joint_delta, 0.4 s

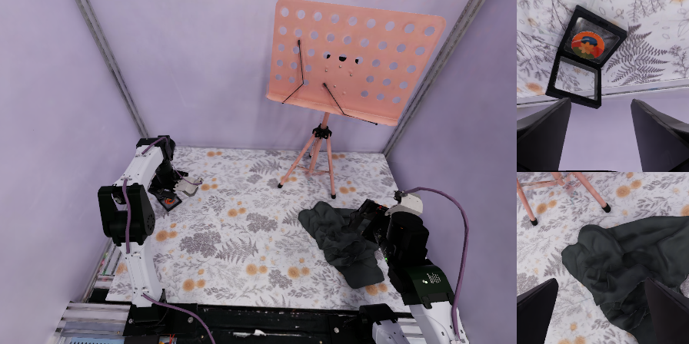R joints 7 37 45 -35 13 23, 252 -293 252, 91 -10 -41, -22 -94 -25, 84. L joints 0 122 108 -77 -3 107, 420 392 111, 2 6 -100, -98 20 -1, 58. Camera -105 18 875, 64 2 -77, 4 -100 1

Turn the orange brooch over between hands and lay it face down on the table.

L490523523496489503501
